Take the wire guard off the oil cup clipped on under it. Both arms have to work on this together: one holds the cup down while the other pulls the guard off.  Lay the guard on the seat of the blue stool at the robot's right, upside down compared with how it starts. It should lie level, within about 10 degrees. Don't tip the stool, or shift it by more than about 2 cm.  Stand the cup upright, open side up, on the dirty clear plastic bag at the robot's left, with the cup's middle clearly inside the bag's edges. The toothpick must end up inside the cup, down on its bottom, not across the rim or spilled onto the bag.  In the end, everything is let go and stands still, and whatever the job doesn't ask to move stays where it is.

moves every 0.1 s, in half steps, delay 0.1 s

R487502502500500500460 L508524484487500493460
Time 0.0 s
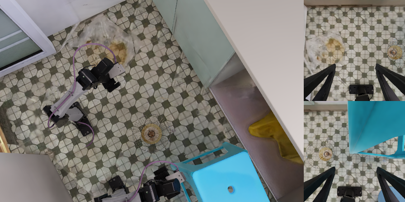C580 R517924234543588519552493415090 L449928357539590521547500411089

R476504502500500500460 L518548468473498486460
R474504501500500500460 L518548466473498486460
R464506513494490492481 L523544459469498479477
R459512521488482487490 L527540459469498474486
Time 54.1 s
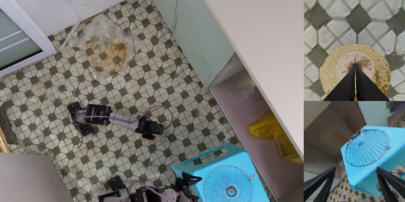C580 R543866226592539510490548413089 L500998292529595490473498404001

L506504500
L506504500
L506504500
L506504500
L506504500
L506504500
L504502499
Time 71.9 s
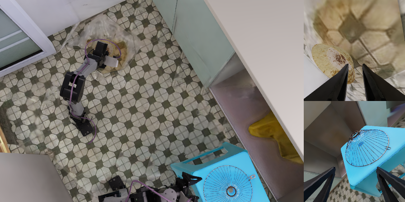C580 R543866226592539510490548413089 L427994402505594534474534409031

L506456494506500496500
L506444494506500496500
L506432494508500494500
L506426494508500494500
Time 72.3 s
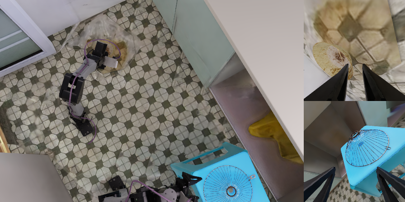C580 R543866226592539510490548413089 L427992400504595532474532409031

L508404494508500494500
L510384497508500494500
L511366500508500494500
L508364496508500494500
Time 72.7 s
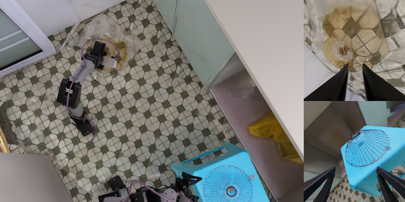C580 R543866226592539510490548413089 L426982398504594533474533409031

L505402491506500496500
L504442489
L504470489
L508476496
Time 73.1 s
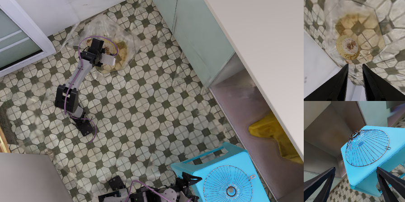C580 R543866226592539510490548413089 L426970397505594534474534409031

L509472503506500496500
L510470508508500494500
L510470508508500494500
L511470510510500495500
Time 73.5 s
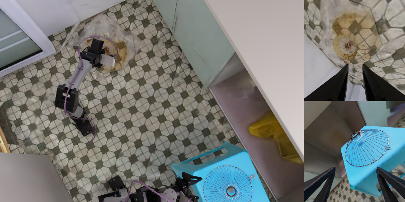C580 R543866226592539510490548413089 L425971396504595532474532409031

L513470511510500495500
L513470511511500493500
L511468512511500493500
L511470512511500493500
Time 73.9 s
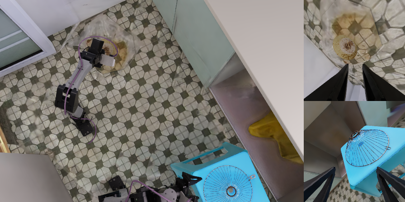C580 R543866226592539510490548413089 L425971396504595532474531409031

L513468511511500493500
L515470512511500493500
L513470511510500495500
L513470511511500493500
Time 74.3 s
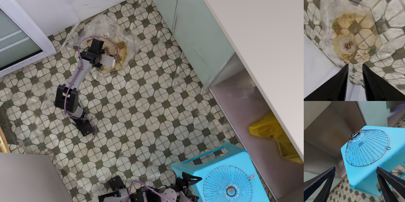C580 R543866226592539510490548413089 L425971396504595532474531409031

L513468511511500493500
L513470511511500493500
L513470511511500493500
L513470511511500493500
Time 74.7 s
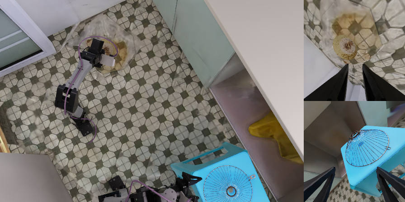C580 R543866226592539510490548413089 L425971396504595532474531409031

L513470511510500495500
L513470511511500493500
L511470512510500495500
L511470512510500495500
done
